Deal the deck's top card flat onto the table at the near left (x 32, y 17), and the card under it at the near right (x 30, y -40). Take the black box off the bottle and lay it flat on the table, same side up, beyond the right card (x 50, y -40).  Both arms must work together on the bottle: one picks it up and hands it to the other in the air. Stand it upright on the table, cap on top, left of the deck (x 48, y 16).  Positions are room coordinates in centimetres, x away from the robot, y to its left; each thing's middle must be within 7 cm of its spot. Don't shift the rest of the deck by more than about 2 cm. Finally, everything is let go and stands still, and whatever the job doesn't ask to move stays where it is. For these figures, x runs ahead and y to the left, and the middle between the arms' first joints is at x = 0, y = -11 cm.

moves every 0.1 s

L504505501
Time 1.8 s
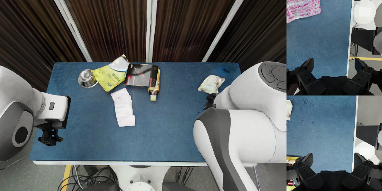C567 R558645288501600502500502400085e557562168 L430649283502600496503496400085e433561169

L509510502498500500500
L521523505496500500500
L529532508495500500500
L538543510494501500500
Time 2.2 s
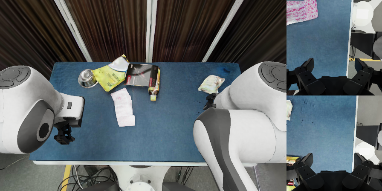C567 R558645288501600502500502400085e557562168 L439659285501599490502490401085e433558178

L541547510493501500500
L544549511492500500500
L544548512492500500500
L544547512492501500500
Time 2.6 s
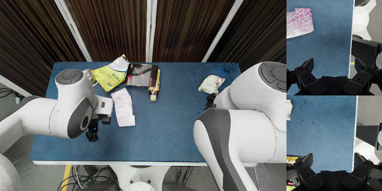C567 R558645288501600502500502400085e557562168 L457679288500598478501478402085e435554203

L543547512492501500500
L543547512492500500500
L543548512492500500500
L539543510494500500500
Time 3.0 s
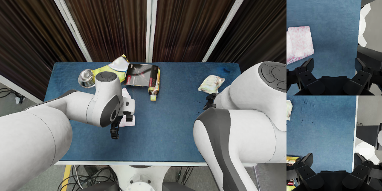C567 R558645288501600502500502400085e557562168 L474699291500594467500467406085e441558229

L534537509494500500500
L521522507496500500500
L513514506
L505505503
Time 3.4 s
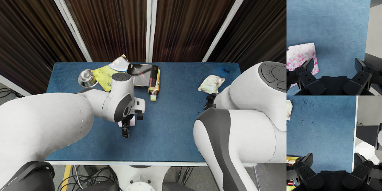C567 R558645288501600502500502400085e557562168 L483708293500593463500463407085e444565242

L502501500
hold
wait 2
L499505502
L499510502
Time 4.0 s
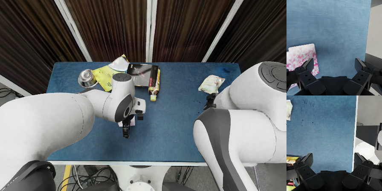C567 R558645288501600502500502400085e557562168 L483709293500593463500463407085e445565243

L498516503
L499518503
L499517504
L499516503
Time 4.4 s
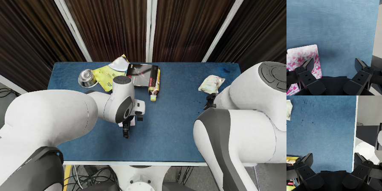C567 R558645288501600502500502400085e557562168 L482716294500593463500463407085e446568248

L501511493
L503507483
R495505501499497499500 L505504468
R490509502499495499500 L506503461
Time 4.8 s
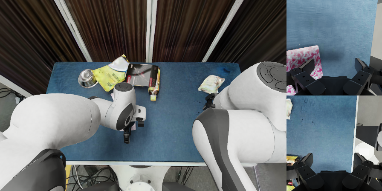C567 R557646288501600501503501400085e557561169 L483718286500593463500463407085e446567246

R477521505497489498500 L497502460
R468530508496485497500 L488502464
R456540510494480496500 L473502473
R452543511493477495500 L464502481
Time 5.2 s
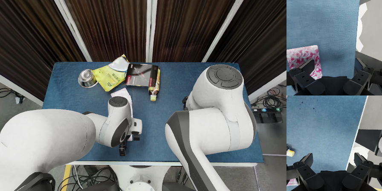C567 R543659290506600495528494404085e557557181 L477719273500593463500463407085e445563240

R451543511493477495500 L458501491
R452542513493477495500 L457501495
R453542513494477495500 L458500497
R452543512494477495500 L458500497
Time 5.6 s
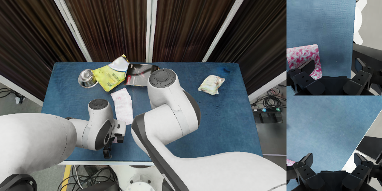C567 R523677294516598489558482421085e552554206 L460719271500593463500463407085e440561237

R451544512494477495500 L457501497
R451543512493477495500 L457501497
R452543514493476495500 L457501497
R452543514493477495500 L457500497
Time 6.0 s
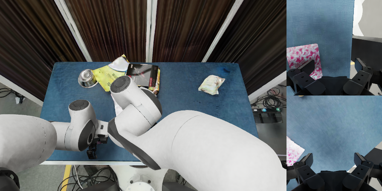C567 R502695298527595487580471448085e542560231 L442719270500593463500463407085e435560235

R457538511494480495500 L457500497
R462533510495482495500 L457500497
R475520508497487496500 L468501498
R484513506498492498500 L478501498
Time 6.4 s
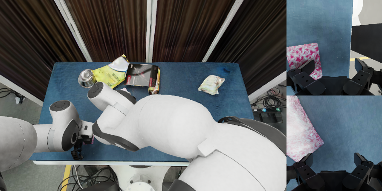C567 R489707301535593488588463469085e533570247 L427719270500593463500463407085e430560234

R495505503499497499500 L492501499
R499502502 L497501499
R501500500
hold
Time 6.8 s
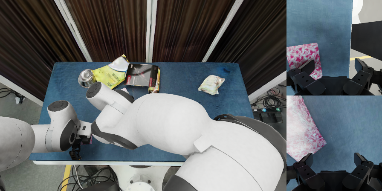C567 R488708302535593488588463471085e532571248 L426719270500593463500463407085e430559233

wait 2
R499505501 L500494499
R499510502 L500487500
R498516503 L497473502501500500500
R498518504 L495466503502500500500
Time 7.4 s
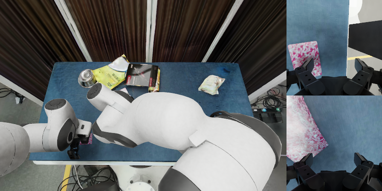C567 R488712302536593488588462471085e531573250 L425713270500593464500464407085e430557226

R498517504 L484460509508500500500
R498517504 L475459514513500500500
R501514502 L468456517516500500500
R504512500 L470456516515500500500
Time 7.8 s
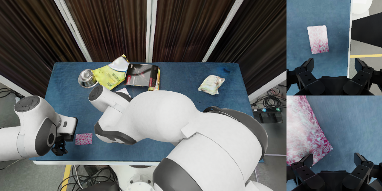C567 R488718303536593488588462471085e530576253 L415696277500598482500482402085e431554204

R516508490 L473459517514500500500
R526505481 L474462515513501500500
R535502476 L481474510509501500500
R536500479 L489483506506500500500
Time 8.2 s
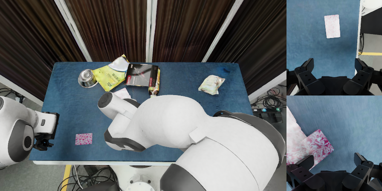C567 R498719296536592488588462471085e533572250 L405682283500600499499499400085e432555189

R537501482 L498495502
R539502483 L499497501
R541501485
R541500486
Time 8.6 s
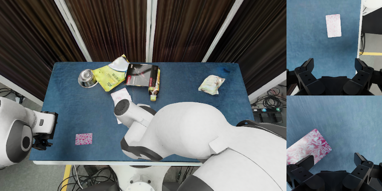C567 R514720289536592488588462471085e539567245 L405682283500600500500500400085e432555188

R541500487
R542501488
R542500489
R542500489
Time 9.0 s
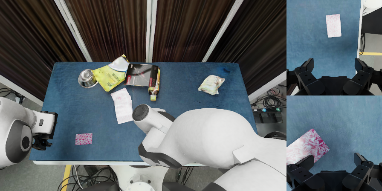C567 R531720285536592488588462471085e545563240 L405681283500600500500500400085e432555187

R542500488
R542501488
R542501488
R542500489
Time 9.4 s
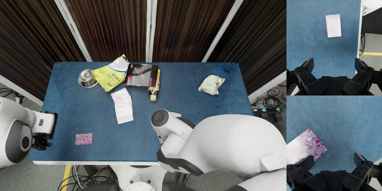C567 R548720280536592488588462471085e550561237 L405681283500600500500500400085e432555187

R542500489
R542500489
R541500488
R541500488
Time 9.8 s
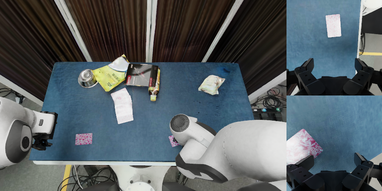C567 R565720275536592488588462471085e557559234 L405681283500600500500500400085e432555187

R541500488
R541500488
R532500491
R522500494
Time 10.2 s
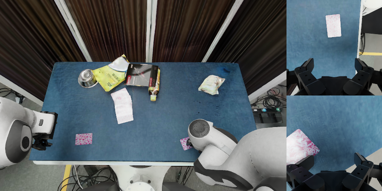C567 R580720271536593488588462471085e562559232 L405681283500600500500500400085e432555187

R508500497
R502500499
hold
hold
R498493501
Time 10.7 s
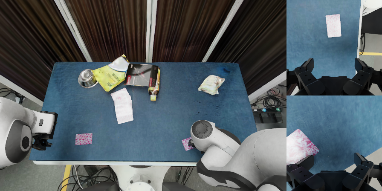C567 R582719271536593488588462471085e562558230 L405681283500600500500500400085e432555187

R498486503
R494471508500498499460
R489462511500497498460
R470468519502489494460
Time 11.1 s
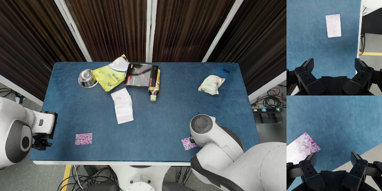C567 R578708276539592492589461476067e560555219 L405681283500600500500500400085e432555187

R456481525503481491468
R442495530505477488479
R442497535506476487488
R441497537506474487500
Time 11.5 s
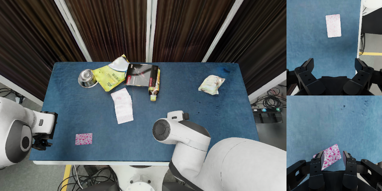C567 R555704288552584514585447504040e552555220 L405681283500600500500500400085e432555187

R441497536506474487500
R441496537506475487500
R440496537507475486500
R440497536506474487500
